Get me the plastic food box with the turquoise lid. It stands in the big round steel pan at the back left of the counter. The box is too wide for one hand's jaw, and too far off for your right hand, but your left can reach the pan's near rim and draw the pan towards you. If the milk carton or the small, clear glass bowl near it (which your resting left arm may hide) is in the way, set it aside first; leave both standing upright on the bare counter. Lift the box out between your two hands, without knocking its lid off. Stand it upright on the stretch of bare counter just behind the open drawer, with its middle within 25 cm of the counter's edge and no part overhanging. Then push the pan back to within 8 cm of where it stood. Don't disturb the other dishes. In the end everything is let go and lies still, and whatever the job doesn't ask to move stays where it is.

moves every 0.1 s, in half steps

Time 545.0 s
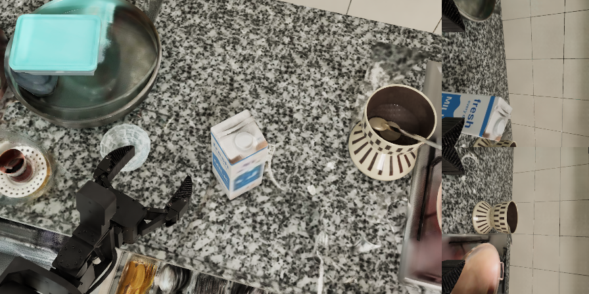C565 R572716289517525595598499482106e543694144 L478719347548526584587497451105e414711217

R479504518497492499500 L486510507493498498460
R456508537496482499500 L471520514486496496460
R441508550496478499500e572524536 L461524520482494496460e479500531
R441508550494478500500e577524543 L459526523482492496460e470498536
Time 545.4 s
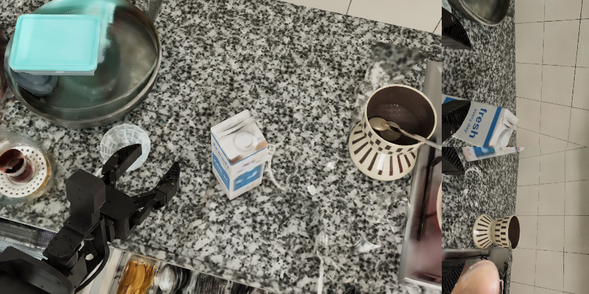C565 R564718295507529595600499493106e550697149 L473724349547534582588489454065e413711220

R441508548493476498500 L456524524482494498470
R441506550495478498500 L459526521482494496480
R442506552496478499500 L457524524483492495490
R441506550496476499500 L459524523482494496500e481496536
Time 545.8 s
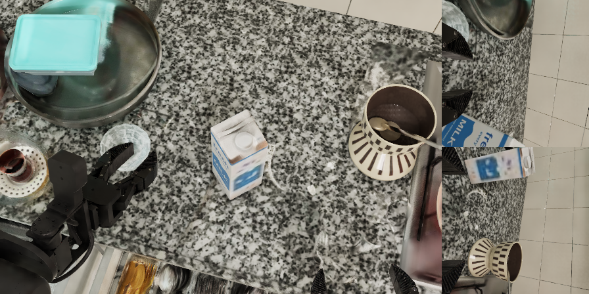C565 R553720305492533594600498509106e559703160 L465729353545543578589480460041e412712226

R443506550496478499500 L459524523482494496500e472494542
R441508550495478498500 L452526526482492498500
R440506551495478498500 L457528522482494496500
R441506550496476499500 L457524524482494496500
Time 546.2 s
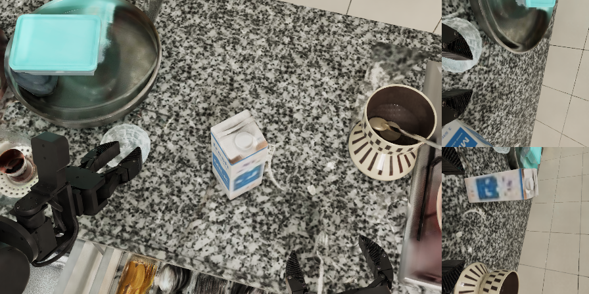C565 R541722314478537590597498524106e565707174 L457735357543553573590473466040e409711234

R441506550494476500500 L457524524482492496500
R446508551493478498500 L458524525482492496500e488492544
R444506552496480499500 L457524524482494496500e482490545
R442506552496480499500 L453526523482494496500
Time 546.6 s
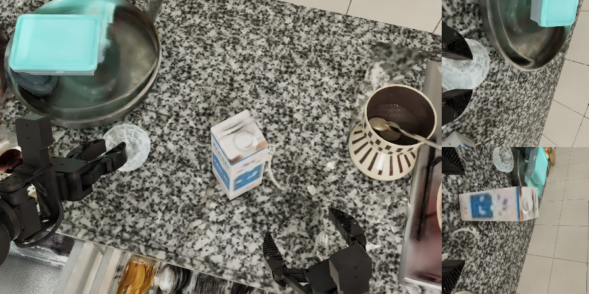C565 R532724323467541585593499537106e568709188 L450740360542560568591467473040e408710242

R446508546496480499500 L461524522483494495500
R464502532497488499500 L474514516489494498500
R476502528497494499500 L479510514491496499500
R476504528498494501500 L482510510490498497500e480486522
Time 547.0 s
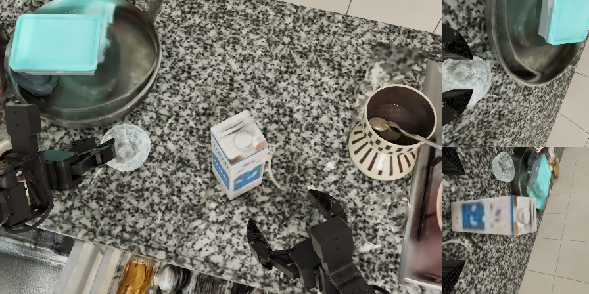C565 R524726330460544580589500545106e569710199 L444744363541565564591463480040e408709248

R476502528 L481510511490498497500e473484520
R481502524500496500500 L482512509493496498500
R483502519 L489510506
R488502515 L491506505496498499500
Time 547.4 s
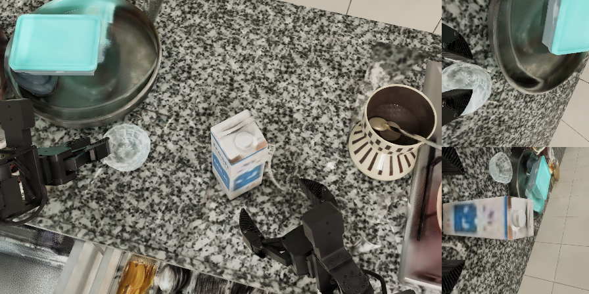C565 R520726335457544579588500548106e568709205 L441746365541568561590460484040e405707251

R488502513500498500500 L491504505
R488500513e507494519 L492502507496498499500e481488511
R488500513500496500500e509494520 L491506505e478486510
R491502510 L489508504496500499500
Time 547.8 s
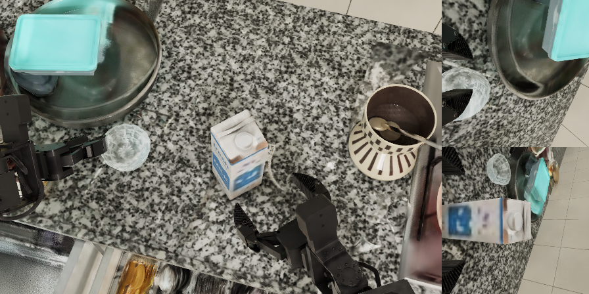C565 R518726337456544578587500549106e569709208 L439747366540570559590460486040e402705253

R496502506 L496506499
R497500503
hold
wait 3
R489502517 L506510504502498499500
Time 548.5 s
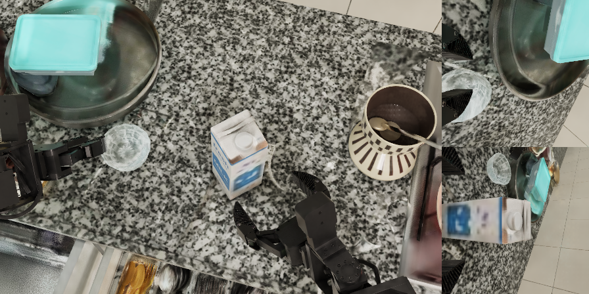C565 R518727338456544578587500549106e568709210 L439747366541570559590459486040e402705254

R480506534 L510520509
R470508549 L516532509504498499500
R472508552 L516532509
R475508545e496486548 L515530505502498499500
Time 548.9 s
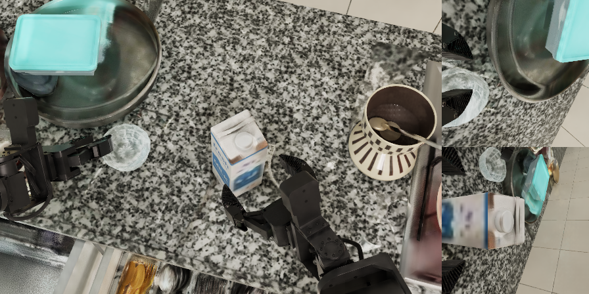C565 R512728347455544578587500549106e565708217 L441752368541568561590459486040e403706253

R484506538e504486541 L511524507503498501500
R489506529 L510522505
R489504523 L510520503502500499500
R488502519 L508514504
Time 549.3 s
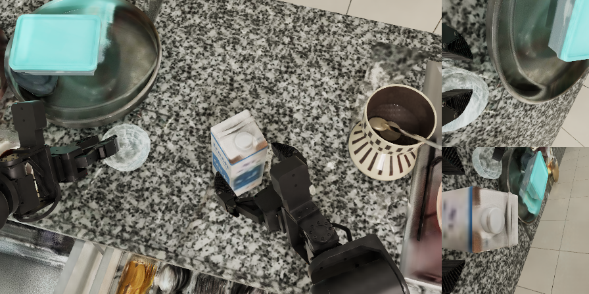C565 R510729352455544578587500550106e564706223 L443756370540567563590459486040e404707253

R493504515e509488520 L505514502
R495502515e514486521 L505512502502498499500
R498506513 L506510504
R496504514 L506512500
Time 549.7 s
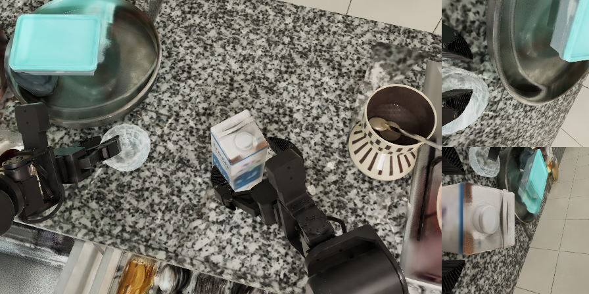C565 R508730355455544578587500550106e565705226 L444757371540566564590459486040e405707252

R493502511 L504510501
R496500508e508492512 L503506501
Re511492507
R506502500
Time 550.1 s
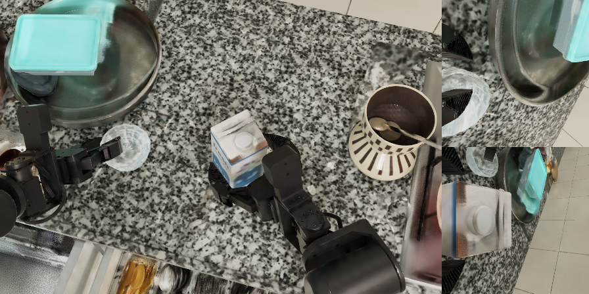C565 R507730357455544578587500550106e566703228 L444759371540566564590459486040e405707252

R504502499
hold
hold
hold
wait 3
